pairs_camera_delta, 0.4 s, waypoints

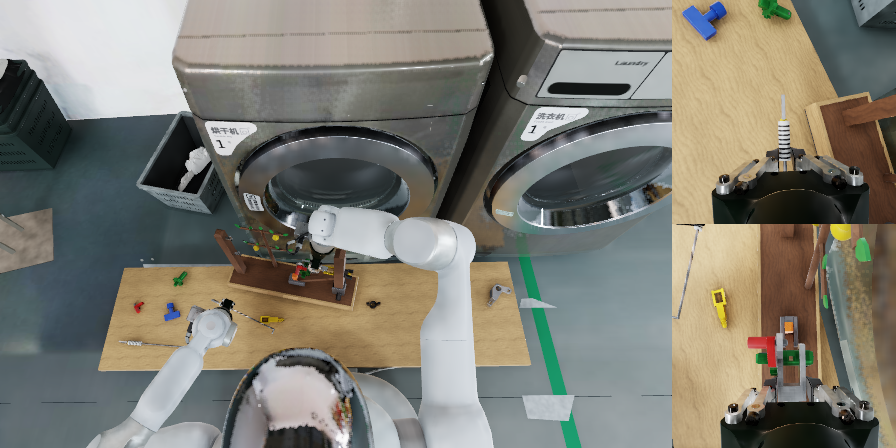R -71 137 1259, -17 45 88, 20 -85 48, 30. L -355 277 1307, -12 3 99, 37 -92 8, 13. Camera 1491, -2 -47 -88

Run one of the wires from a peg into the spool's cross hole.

R: position x=+0 y=+0 z=+0 rotation rx=+0.0 ry=+0.0 rz=-0.2 grip=-30 | L: position x=+33 y=-41 z=-50 rotation rx=+22.3 ry=+6.8 rz=-9.6 grip=-13
